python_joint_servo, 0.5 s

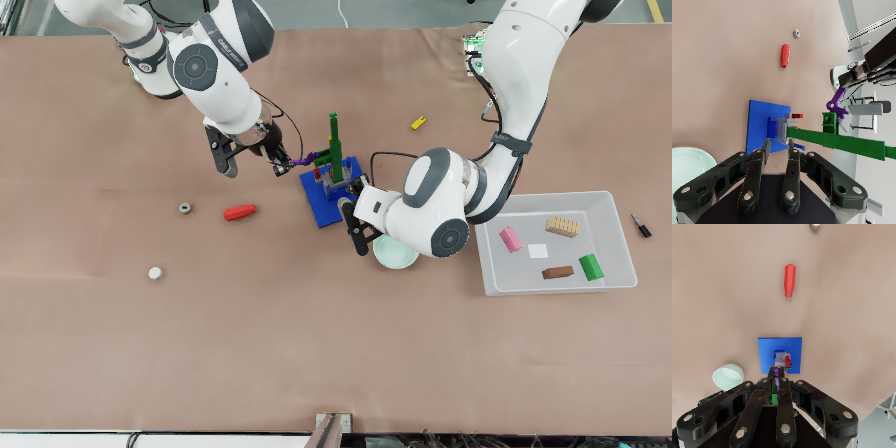R joints 58 10 -18 -115 21 128 97, 427 -90 231, -9 23 -97, -93 -37 -1, 8. L joints -26 42 -7 -80 -36 102 45, 481 60 163, -55 -42 -72, -66 -32 68, 29. Camera 871 50 1022, -35 -4 -94, 0 100 -4
right.servo_j([1.012, 0.172, -0.320, -2.009, 0.368, 2.238, 1.696])
right.gripper.move(0.008)
left.servo_j([-0.446, 0.733, -0.129, -1.396, -0.625, 1.774, 0.784])
left.gripper.move(0.029)

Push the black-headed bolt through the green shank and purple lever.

right.servo_j([1.021, 0.177, -0.312, -2.008, 0.380, 2.256, 1.711])
right.gripper.move(0.000)
left.servo_j([-0.446, 0.733, -0.129, -1.396, -0.627, 1.774, 0.784])
